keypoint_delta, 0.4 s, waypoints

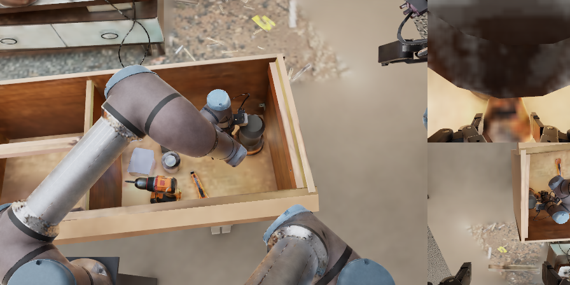R 334 483 368, 1 87 49, -100 1 -1, 88. L 39 1267 559, 13 99 -4, 4 -4 -100, 62. Camera 1312, -2 92 40, 100 2 0

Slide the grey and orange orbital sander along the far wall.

L505500530496502538505498460
